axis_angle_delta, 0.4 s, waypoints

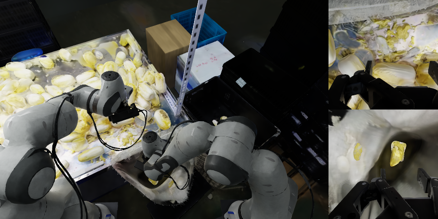R 270 79 -35, -9 -2 -100, 47 88 -6, 53. L 453 229 203, -1 -1 -100, -34 94 0, 87. Camera -85 31 1121, 55 -1 -84, -2 -100 0

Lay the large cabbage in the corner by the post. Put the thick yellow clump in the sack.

right position: 0.1 0.0 11.6; rotation: 0.42 -0.89 -0.18 1.1; gripper: 5.3
left position: -3.5 6.6 -0.1; rotation: 0.56 -0.69 0.46 0.7
